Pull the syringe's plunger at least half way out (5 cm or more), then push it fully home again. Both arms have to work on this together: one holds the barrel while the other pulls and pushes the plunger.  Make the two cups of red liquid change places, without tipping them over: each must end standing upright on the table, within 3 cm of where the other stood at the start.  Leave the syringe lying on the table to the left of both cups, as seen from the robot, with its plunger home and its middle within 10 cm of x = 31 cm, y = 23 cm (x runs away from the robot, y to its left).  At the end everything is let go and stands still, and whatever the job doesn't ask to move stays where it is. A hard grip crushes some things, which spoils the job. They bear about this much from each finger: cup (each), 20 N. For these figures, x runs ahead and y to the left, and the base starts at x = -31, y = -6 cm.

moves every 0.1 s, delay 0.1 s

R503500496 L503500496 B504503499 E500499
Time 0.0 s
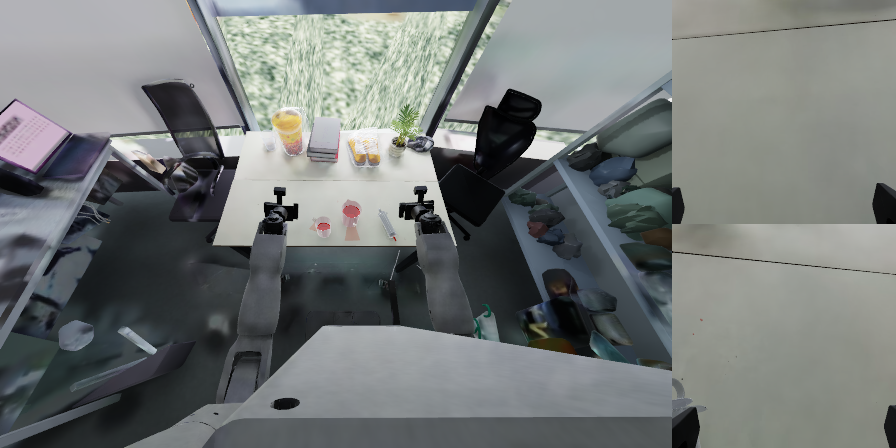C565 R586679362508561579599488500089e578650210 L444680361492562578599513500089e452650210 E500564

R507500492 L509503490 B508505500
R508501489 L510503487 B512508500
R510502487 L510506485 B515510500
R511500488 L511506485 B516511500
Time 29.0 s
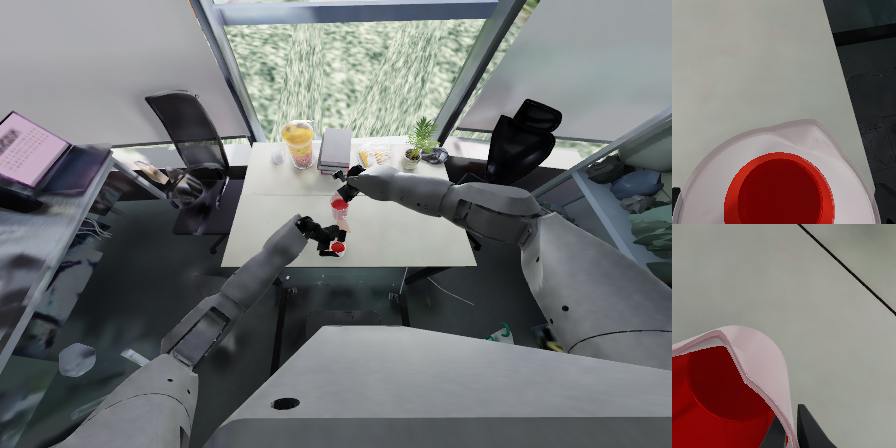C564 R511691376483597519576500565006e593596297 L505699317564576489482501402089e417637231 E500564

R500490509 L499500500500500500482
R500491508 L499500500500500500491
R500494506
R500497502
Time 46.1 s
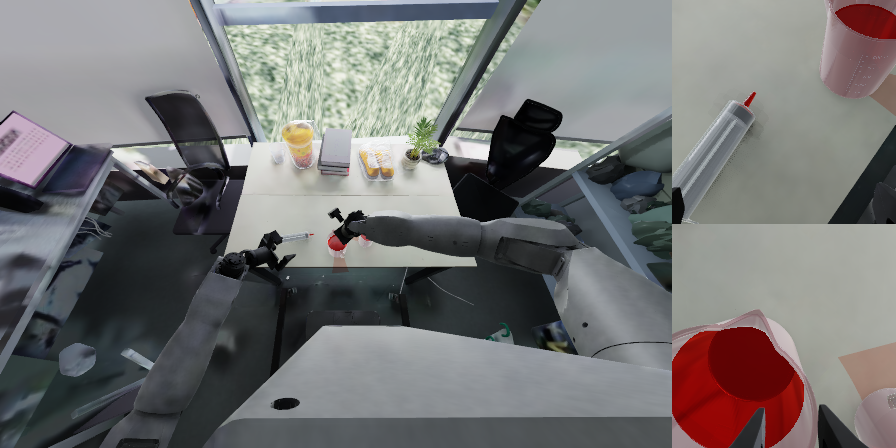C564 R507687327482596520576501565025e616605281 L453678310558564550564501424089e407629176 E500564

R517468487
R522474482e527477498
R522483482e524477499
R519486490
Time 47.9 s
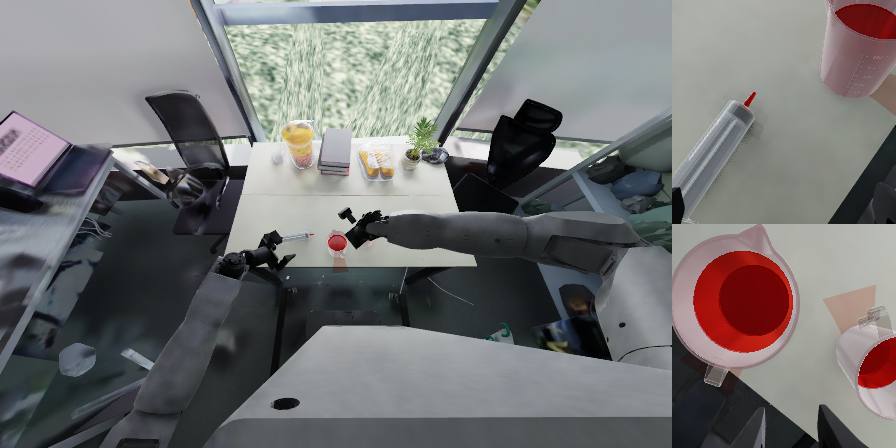C564 R517673318482596521576500565025e628594280 L453678310558564550564501424089e407629176 E500564

hold
hold
hold
hold
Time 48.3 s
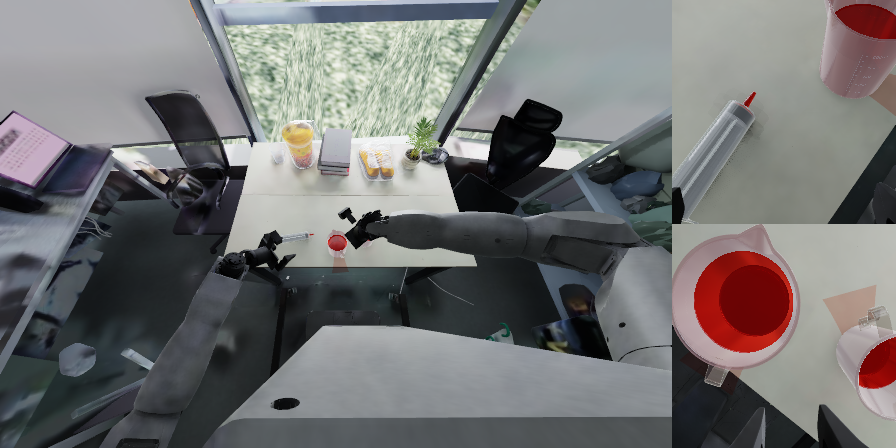C564 R517673318482596521576500565025e628594280 L453678310558564550564501424089e407629176 E500564

hold
hold
hold
hold
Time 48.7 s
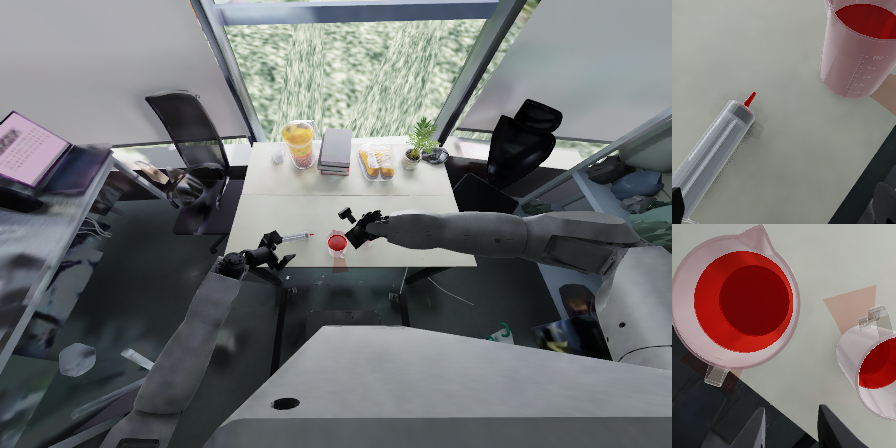C564 R517673318482596521576500565025e628594280 L453678310558564550564501424089e407629176 E500564

hold
hold
hold
hold
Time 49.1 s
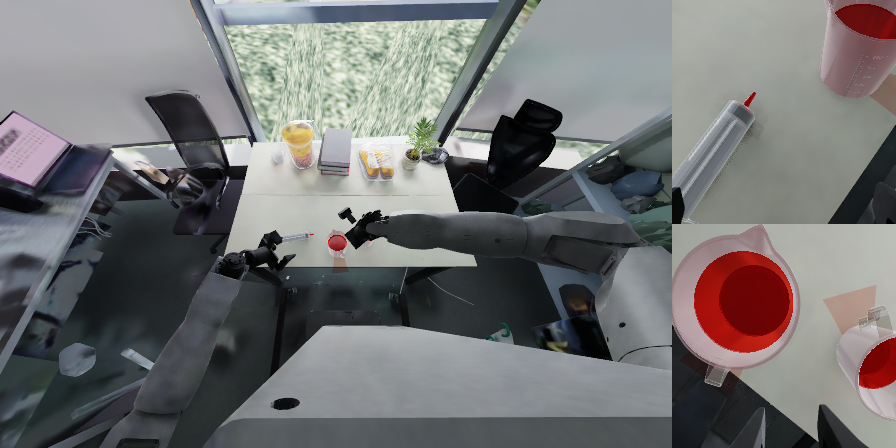C564 R517673318482596521576500565025e628594280 L453678310558564550564501424089e407629176 E500564

done
